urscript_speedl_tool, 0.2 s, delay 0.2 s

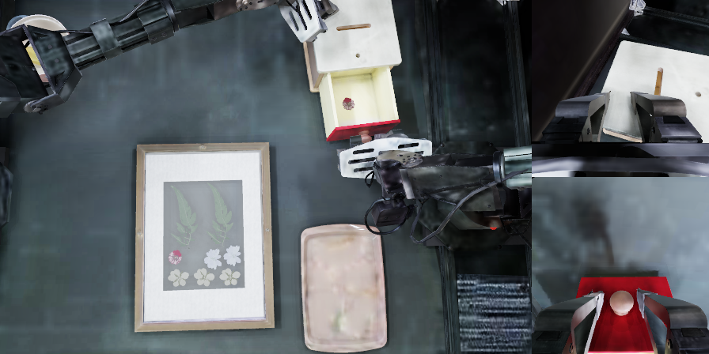R 213 754 175, -5 91 42, -99 0 -13, 34. L 139 688 408, 73 62 31, 38 1 -92, 24. Camera 810, 4 99 14, 100 -4 0

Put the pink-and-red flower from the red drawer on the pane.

speedl(in_tool([-0.076, -0.001, -0.184, 0.01, 0.54, 0.05]), a=5) # right
rq_move(110) # right
speedl(in_tool([-0.003, -0.002, -0.001, 0.00, 0.00, 0.00]), a=5) # left
rq_move(157) # left
